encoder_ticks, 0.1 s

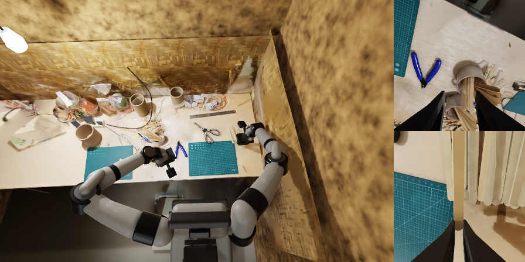R joints -66 37 -87 -55 95 47 -16, 457 -252 45, 7 29 -95, 19 -94 -28, 9. L joints -94 65 -104 -119 -24 -13 -54, 311 175 176, 8 3 -100, -43 90 -1, 34. Camera -12 -2 1251, 42 1 -91, -2 -100 -2
1297,2464,1061,1418,3126,2580,1870,9,980,2783,864,695,1780,1895,1429,34

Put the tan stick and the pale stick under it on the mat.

1293,2470,1055,1410,3135,2579,1884,4,980,2783,864,695,1780,1895,1429,34
